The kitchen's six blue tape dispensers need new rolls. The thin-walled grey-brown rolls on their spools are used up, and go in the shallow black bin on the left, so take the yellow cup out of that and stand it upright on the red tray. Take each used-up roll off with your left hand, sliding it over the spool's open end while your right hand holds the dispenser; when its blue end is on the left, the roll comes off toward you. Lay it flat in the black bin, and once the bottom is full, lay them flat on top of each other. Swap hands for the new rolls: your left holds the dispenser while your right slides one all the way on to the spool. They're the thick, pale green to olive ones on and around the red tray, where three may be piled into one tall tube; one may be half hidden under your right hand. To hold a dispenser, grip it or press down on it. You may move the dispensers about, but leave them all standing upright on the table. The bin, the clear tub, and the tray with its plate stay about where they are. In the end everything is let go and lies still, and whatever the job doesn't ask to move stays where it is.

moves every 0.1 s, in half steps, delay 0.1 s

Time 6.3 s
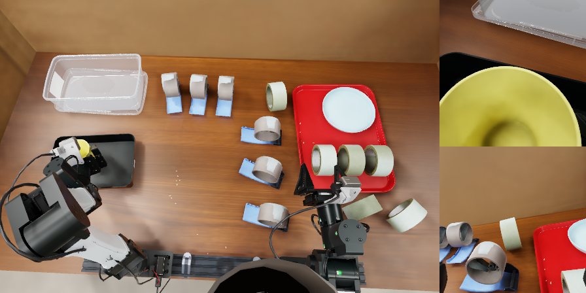C567 R565675310496501600598522504093 L389711332465548581592501539084

L500500500500500500460
L500500500500500500460
L500500500500500500460
L500468500
L500438500
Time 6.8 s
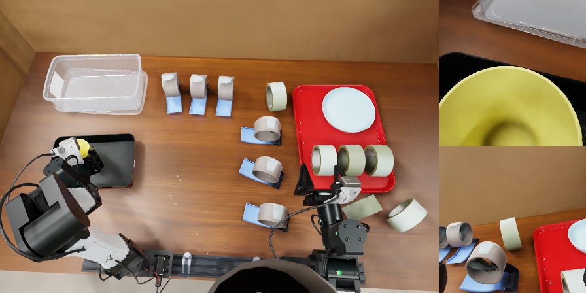C567 R565675310496501600598522504093 L389711332465548580592501539074

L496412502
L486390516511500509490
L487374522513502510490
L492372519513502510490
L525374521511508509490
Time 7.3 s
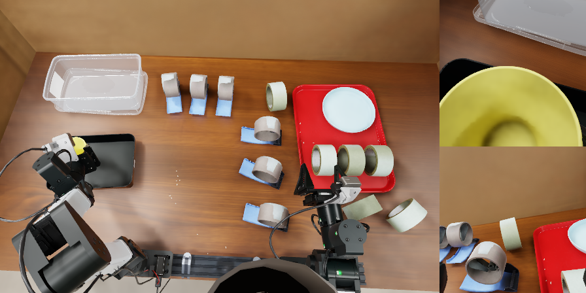C567 R565675310496501600598522504093 L391701330467554577592500540063

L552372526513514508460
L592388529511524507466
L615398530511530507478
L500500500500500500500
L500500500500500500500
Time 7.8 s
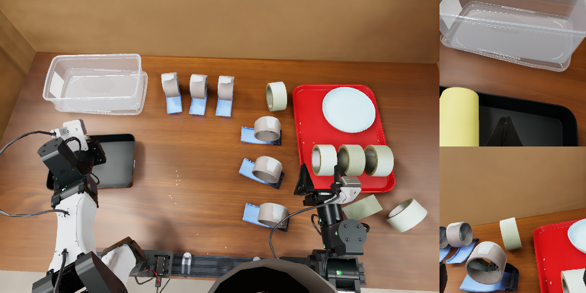C567 R565675310496501600598522504093 L407684333478552583597500525000

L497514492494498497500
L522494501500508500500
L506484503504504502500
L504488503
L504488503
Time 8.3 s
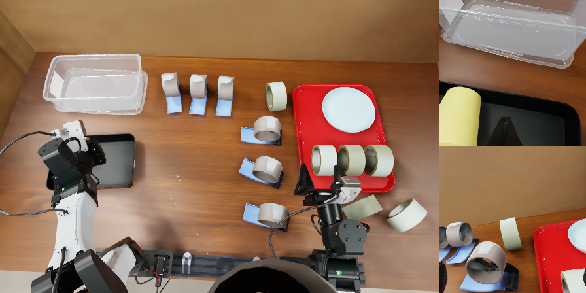C567 R565675310496501600598522504093 L406687332477555580596500527000

L474484483498506502540
L443480461490508503540
L419484460493514505540
L413484476501524510540
L429524493505530507540
L444552503507532505524
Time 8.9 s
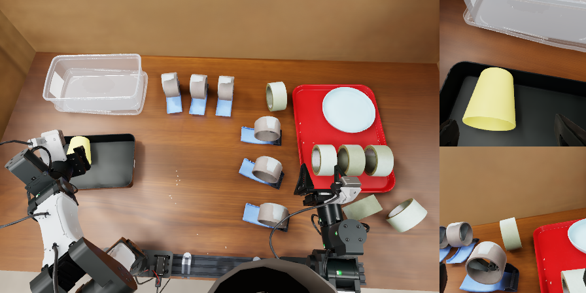C567 R565675310496501600598522504093 L392689323478561576596500527076

L468550516509528505509
L486546520508522503500
L502528520506516503500
L511526511504510498500
L513518505502506498500
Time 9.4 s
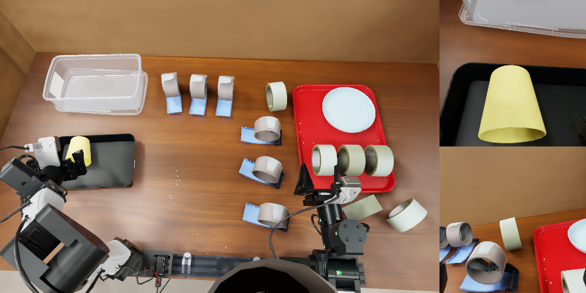C567 R565675310496501600598522504093 L385698325485558580599502517092

L508512503
L508510501
L506508501
L506508501
L506508501
L506508501
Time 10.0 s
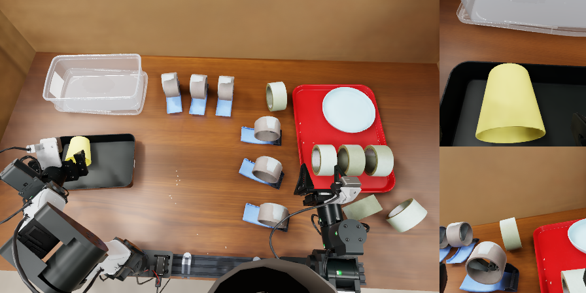C567 R565675310496501600598522504093 L386699325486558580599502516092

L504506502
hold
hold
hold
hold
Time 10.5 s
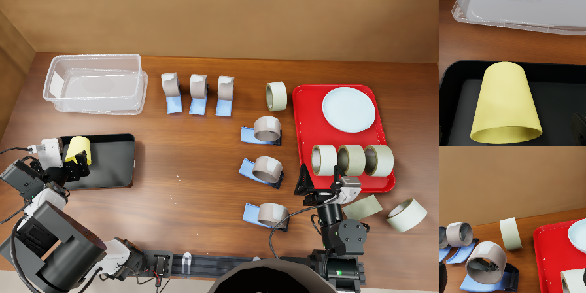C567 R565675310496501600598522504093 L386700325487558581599501515092

L495522507496498498500
L492544515494494499500
L494554515494494497500
L495554509494494497500
L495550505494492497500
L495548507496494498500
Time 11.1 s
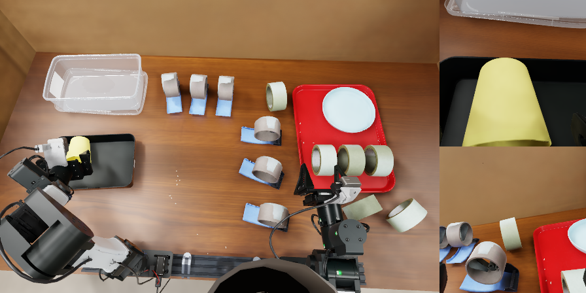C567 R565675310496501600598522504093 L386708329488558580599502514092

L497546506496494498500
L497548506496494497500
L497540504496494497500
L496532502496492497500
L496518498496492497500
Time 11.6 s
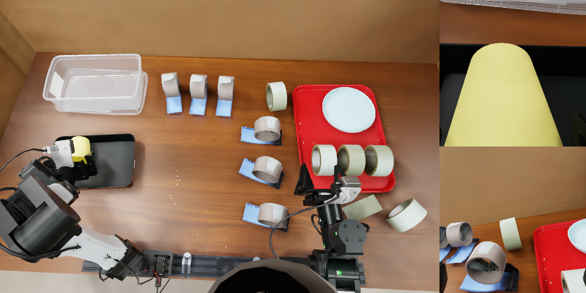C567 R565675310496501600598522504093 L385716331488558580599502514092

L496510497496494498500
L496506497496494498500
L496506497496494498500
L496506497496494498500
L496506497496494498500
L496504498498494498500
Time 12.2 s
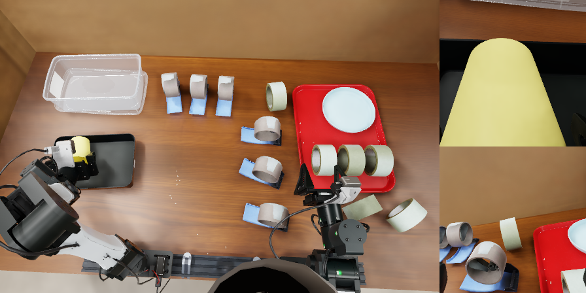C567 R565675310496501600598522504093 L385717331487559580599502515092

L498504498
hold
hold
hold
hold
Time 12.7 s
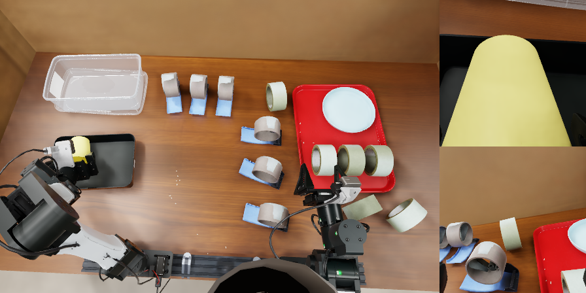C567 R565675310496501600598522504093 L385717331486560579599501517092

hold
hold
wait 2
L500498500500502500460
L500498500500502500460
L498498502500502502460
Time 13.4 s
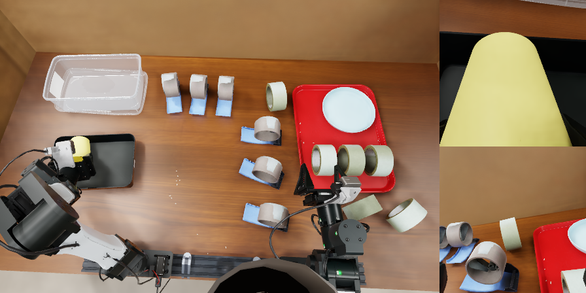C567 R565675310496501600598522504093 L385718330486560579598501517075

L498498500500502500460
L500498500500502500460
L500472502498502502490
L500448500496502500490
L498438500487508506490
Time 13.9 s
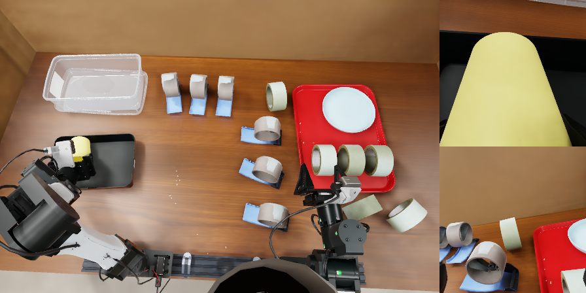C567 R565675310496501600598522504093 L386717330488562577599499517075

L491436507480512515490
L482438514467520526490
L479444513457526531490
L473446511452530536490
L471450508450532538490
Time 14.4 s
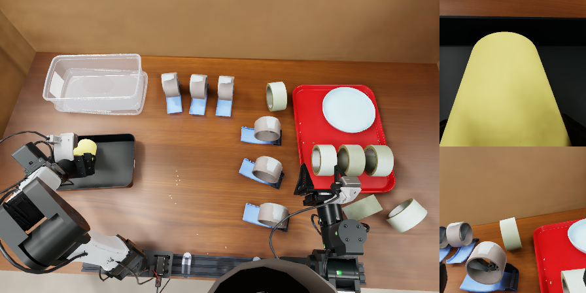C567 R565675310496501600598522504093 L390712327499582557600498505075

L470460506448532537490
L472474499444530533490
L473482495441530531490
L471482495443528531490
L471484495443528531490
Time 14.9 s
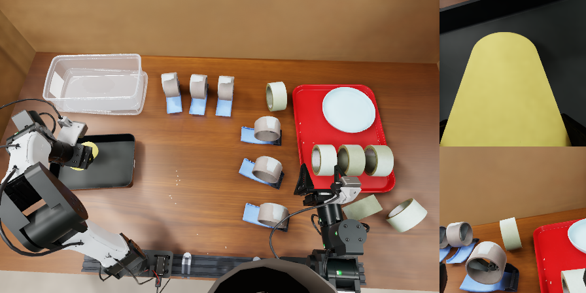C567 R565675310496501600598522504093 L391707326499598520598505480075

L473486495441528529490
L473488495441530529490
L473488495441530529490
L473488495445528527490
L473488497447526527490
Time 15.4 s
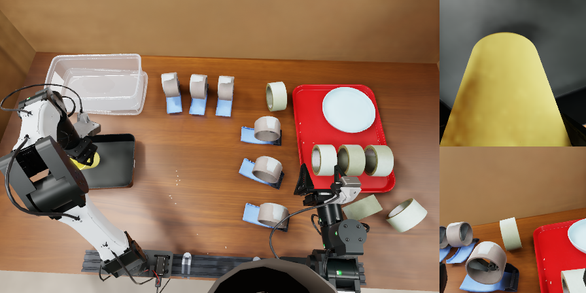C567 R565675310496501600598522504093 L392706324490597478591500458075

L474492501461522525490
L474496503470518522490
L476504503484512518490
L478514505494506513490
L480514504499504510490
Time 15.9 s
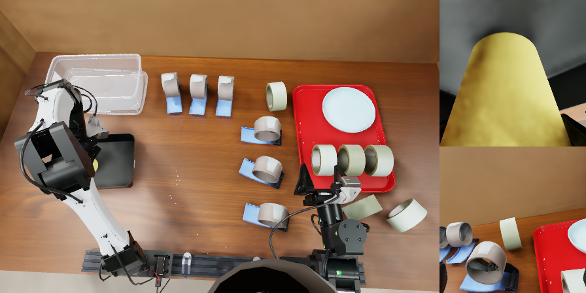C567 R565675310496501600598522504093 L391707323479588458585495448075

L486514502499502508490
L489510495497502506490
L491506493495502505490
L491504495495502505490
L492504497497502506490
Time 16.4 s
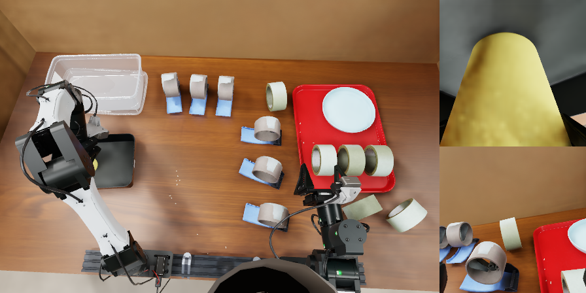C567 R565675310496501600598522504093 L390709324478588459585497448075

L490504497497502506490
L489504495497502506490
L493504495497502504490
L496504497
L498502496
hold
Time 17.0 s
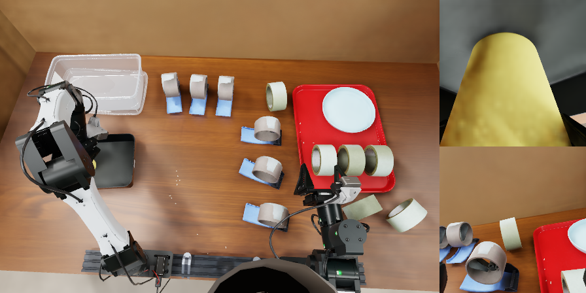C567 R565675310496501600598522504093 L389709324475587458585499447075

hold
hold
hold
L500502500500500498519
L500502500500500498519
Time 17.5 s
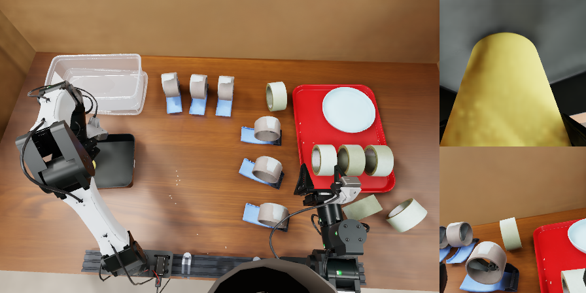C567 R565675310496501600598522504093 L389709323475587458585499447075

L502502500500500500516
hold
L500496502
L498494504
L498494504
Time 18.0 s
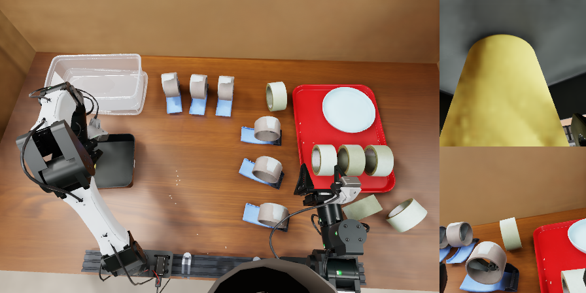C567 R565675310496501600598522504093 L389710323475587457585498447092

L498494504
L498496504521498489500
L498498504540498477500
L504490500548500468500
L506476499552500463500
L513478506554504463500
L521486509552506461500
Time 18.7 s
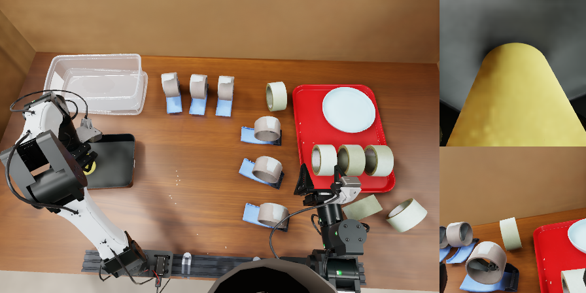C567 R565675310496501600598522504093 L386712323486597479586502449092

L526488511552508461500
L524486513554508461500
L524482513556508463500
L522478515558506463500
L524476517558508463500
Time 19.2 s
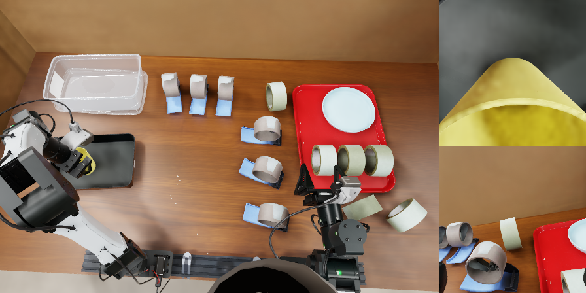C567 R565675310496501600598522504093 L387714323506599509586500449092

L524474519560508464500
L523472519560508464500
L523470519562508464500
L521468522562506466500
L521468520564506466500
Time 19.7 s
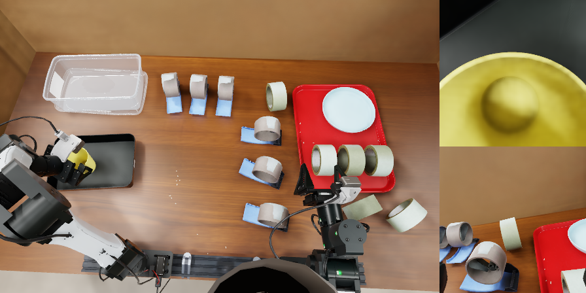C567 R565675310496501600598522504093 L387715323525588540586499449092

L523470519562506464500
L520474518562506464500
L520480516560506464500
L520480514558506465500
L516478514547504474500
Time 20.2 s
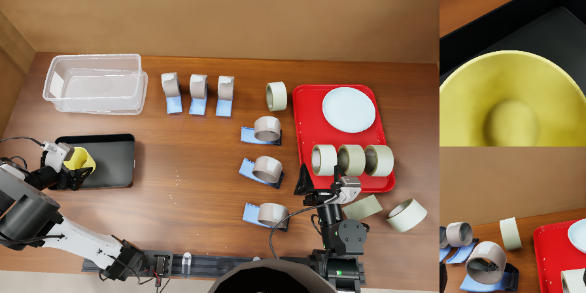C567 R565675310496501600598522504093 L388714324539565565586499449092

L512476513536504482500
L509476511527502489500
L505482507519500492500
L504484503513500492500
L504488502511500493500
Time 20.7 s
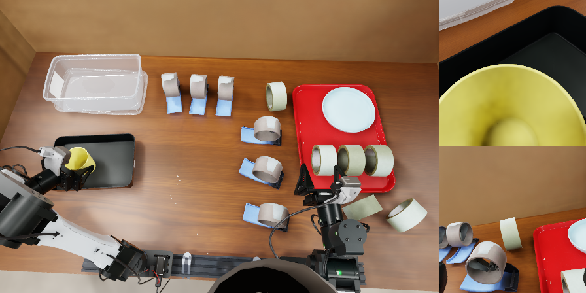C567 R565675310496501600598522504093 L390712326545552572585501447092

L502490502509500493500
L502492502507498495500
L502494502505500495500
L502496500
hold
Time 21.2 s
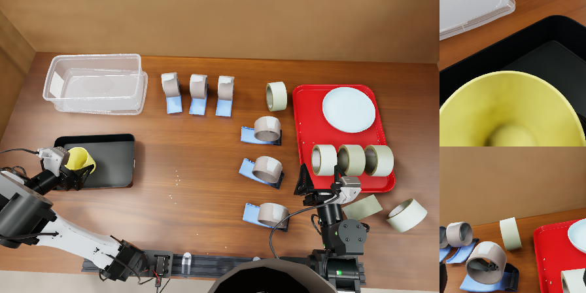C567 R565675310496501600598522504093 L390711326546548575585501447092

hold
hold
hold
L496500502498500502460
L496500502498500502460
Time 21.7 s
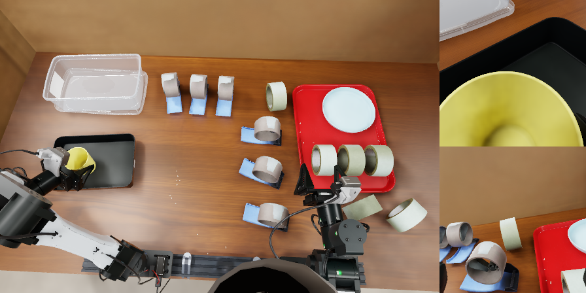C567 R565675310496501600598522504093 L390711326547547575585501447083

L496500502498500502460
L496500502498500502460
L498500500498500502460
L498470500
L500438500
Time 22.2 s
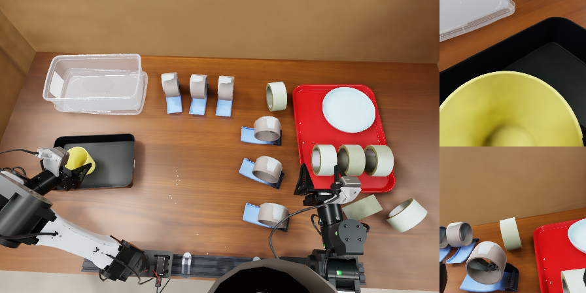C567 R565675310496501600598522504093 L390711326547547575585500447074

L496414502
L493398505505500509490
L497392506507500511490
L505394505505500509490
L537394510503504510490
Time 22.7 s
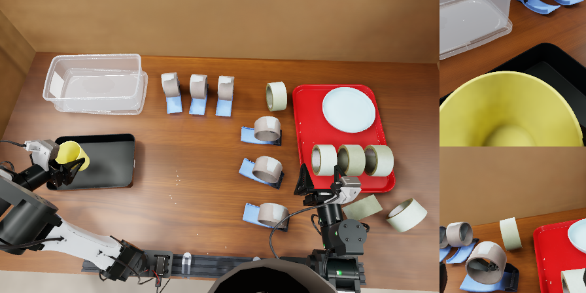C567 R565675310496501600598522504093 L390697325548548574585497447074

L564396514501510510490
L610408523501518508490
L635422530501524506490
L659450531500530498490
L669474532499534494490
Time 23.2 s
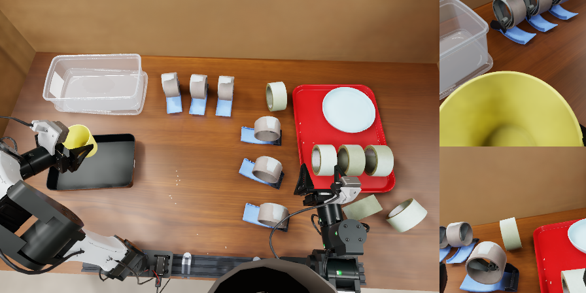C567 R565675310496501600598522504093 L407679330554549569578503437074

L671490532497538492490
L671490528495538493490
L668488526495538495490
L666488524495536495490
L664488522494534497490
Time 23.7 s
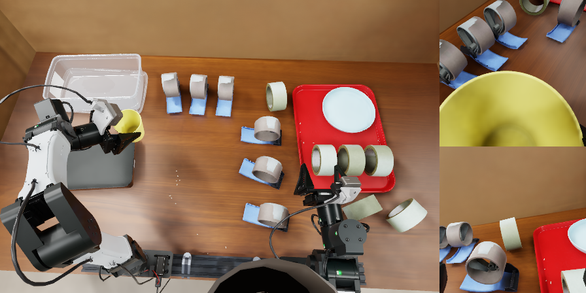C567 R565675310496501600598522504093 L442676340573547549554504416074

L662488521492530497490
L658488525492528499490
L655490533492524499490
L655492535492520499490
L655494533492516499490
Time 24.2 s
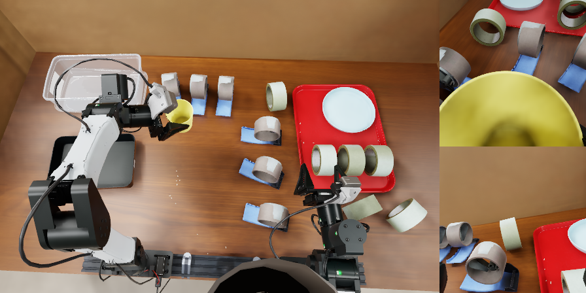C567 R565675310496501600598522504093 L477674346584547528530504405074

L655492533492512501490
L653492534492508501490
L655492535492502501490
L655494535494500501490
L655496535494494503490
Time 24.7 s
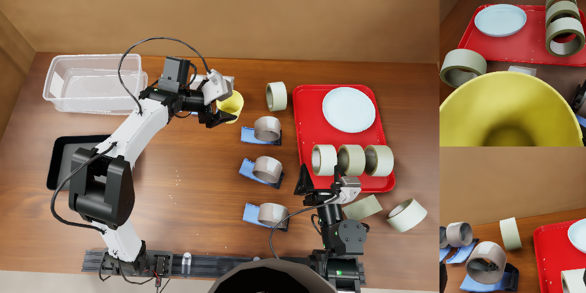C567 R565675310496501600598522504093 L512673353587546516516503401074

L655496535494490503490
L654500538496484502490
L656504537496480500490
L651522536496476502490
L649536536496472502490
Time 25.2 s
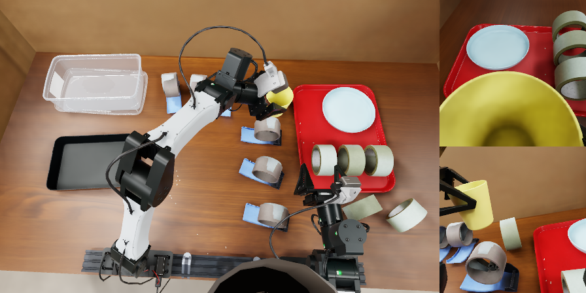C567 R565675310496501600598522504093 L546674359587547516517502401074

L639562533494468503490
L631580530494464503490
L606590527496464500490
L590590525500464500490
L557574523502470498490
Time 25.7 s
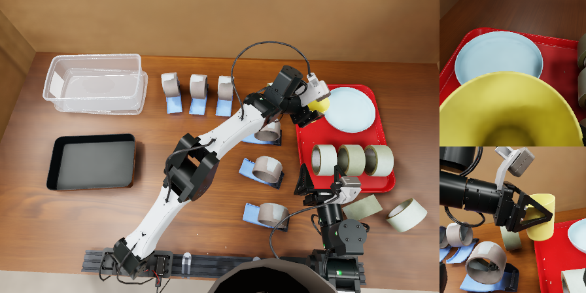C567 R565675310496501600598522504093 L575690362584548526530500404074

L535558522504474498490
L512552519504482498490
L500554516504488498490
L495562507500492500490
L492580501497494506490
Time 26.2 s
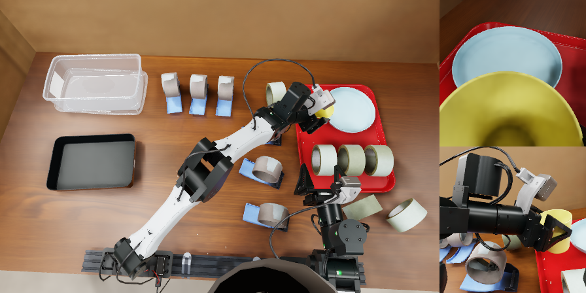C567 R565675310496501600598522504093 L582701364582544535538502408074

L492572499495494507490
L494554499497494506490
L494532501498494504490
L494520503
L494520503
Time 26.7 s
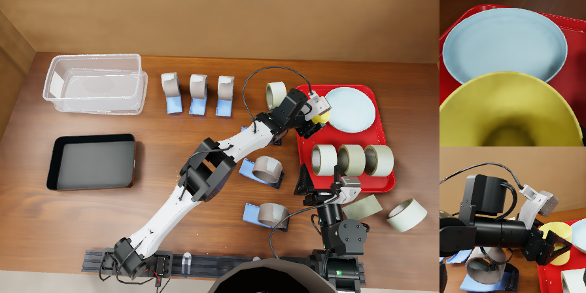C567 R565675310496501600598522504093 L581709364582546535539501408074

L494520503
L494520503
L494520501
L496518500
L496512500
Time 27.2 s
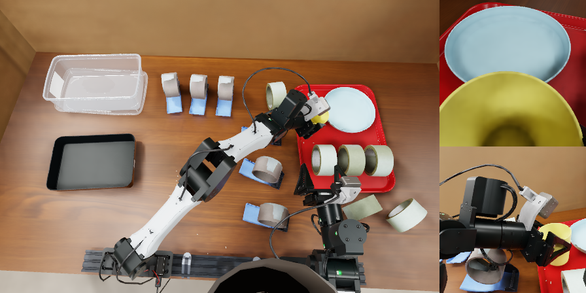C567 R565675310496501600598522504093 L581710364581547536540501408074

L500504500
hold
hold
hold
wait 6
L502502498500502500519
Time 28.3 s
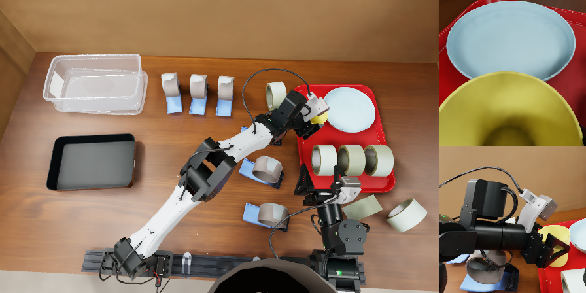C567 R565675310496501600598522504093 L580711365580548537541502409074

L502500498500502500519
L500500498500502500517
hold
hold
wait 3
L492474497
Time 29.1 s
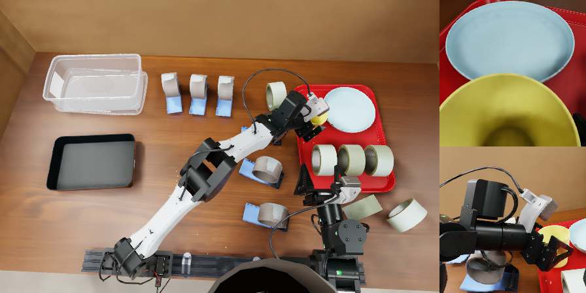C567 R565675310496501600598522504093 L580711364580547537541501409092

L481446496
L477420497
L478378503507498493500
L478344505511496491500
L472334503509496491500
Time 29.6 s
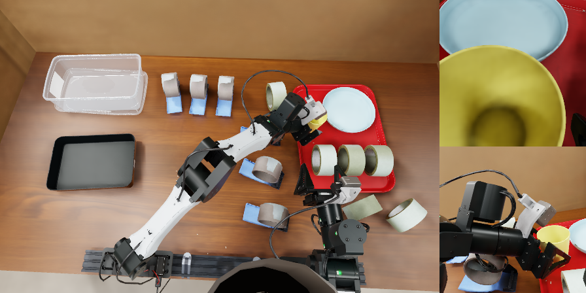C567 R565675310496501600598522504093 L578712361578553533540499408092

L446348505501488494500
L422368507494480499500
L379394513482462500500
L345408519476446501500
L326428523476432499500
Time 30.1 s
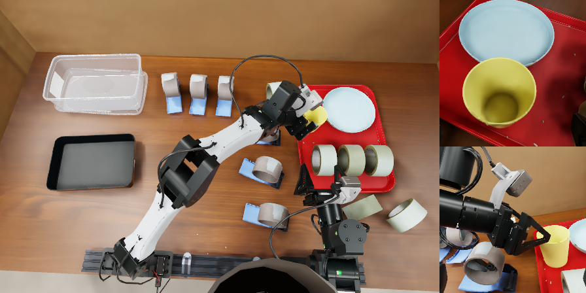C567 R565675310496501600598522504093 L565696357574558535547493412092

L320440526480424498500
L322456524484420498486
L326468523488418497486
L328482523494416503493
L328492523501416508500
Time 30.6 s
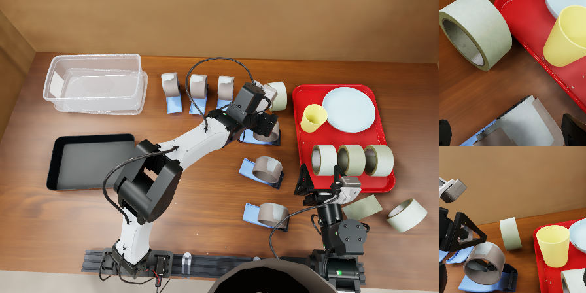C567 R565675310496501600598522504093 L532695357551569551580483442079

L340514524508422517500
L350532526513428525500
L381538533515442526500
L404534538515452524500
L435530546512468517500
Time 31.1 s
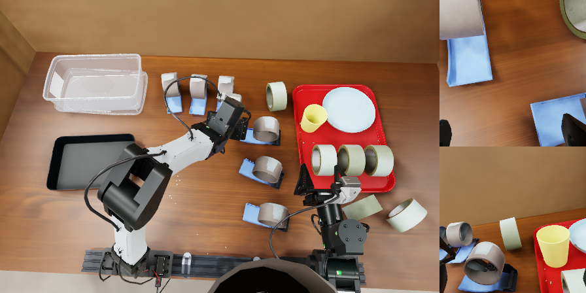C567 R565675310496501600598522504093 L508705359519573566597495477079

L453538546505478511500
L469526540503486508500
L481504539506490503500
L490478537510492501500
L492468533512492499500
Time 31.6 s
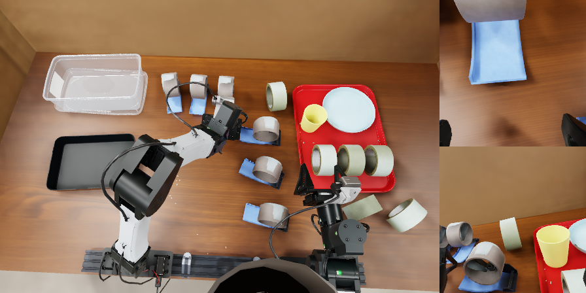C567 R565675310496501600598522504093 L503715362510574566599501485079

L489468529510492501500
L487472528508492501500
L487472526508492501500
L487474526508492501500
L488480518506492501500
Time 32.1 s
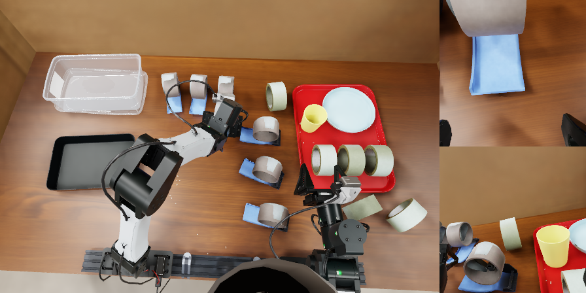C567 R565675310496501600598522504093 L503713365510573568599500486079

L491486511504496502500
L495492505
L498494502
L500496500
L502496500
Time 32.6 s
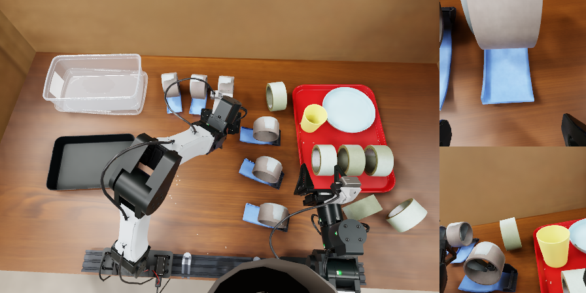C567 R565675310496501600598522504093 L502712367507571570599501488079

L502496500
L502496500
L502496500
hold
hold
L502496500
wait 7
L502520514
L503542526502500498500
L504558536
L500578530
L499576526492500503500
L503562528
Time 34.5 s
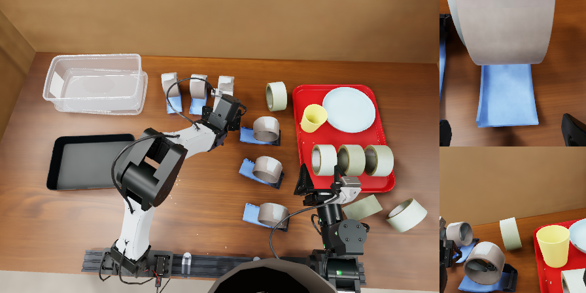C567 R565675310496501600598522504093 L503717372507569572599501489079

L505546524
L502542516
L501536508
L500532502
L500532500
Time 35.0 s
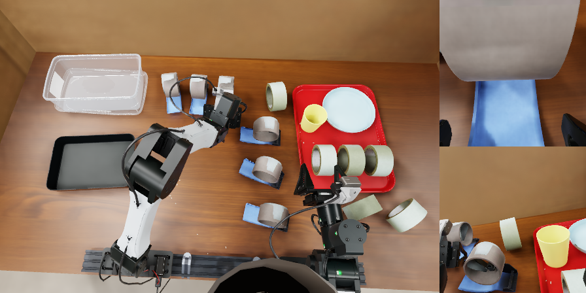C567 R565675310496501600598522504093 L503720376507569572599501489079

L500530500
L498532498
L498532498
L498530496
L500518496
L500506498500500498460
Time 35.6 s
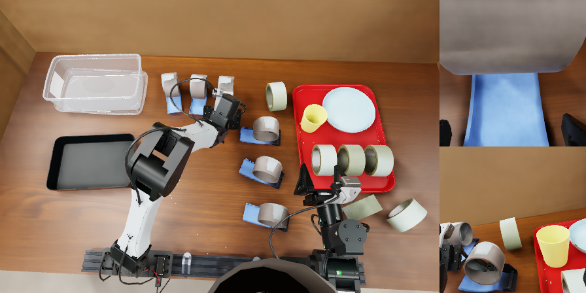C567 R565675310496501600598522504093 L503724376507571570599501489079

L500500500500500498460
L498502498498500500460
L498502498498500500460
L498502498500500500460
L498502498500500500460
